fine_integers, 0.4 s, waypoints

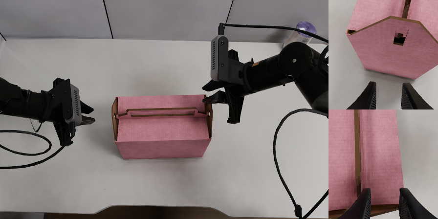R 317 -103 259, 11 61 -79, 99 -3 12, 24. L 282 186 209, 16 -63 -76, -97 -25 1, 22. Camera 10 5 863, 40 -1 -91, 0 -100 1
31701,-10347,25902,-18727,-18951,-7617,2351,28172,18565,20886,20606,-15897,7542,2176

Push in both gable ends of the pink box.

30696,-15296,24026,-18768,-18430,-7754,2412,28166,18589,20878,20607,-15894,7544,2228
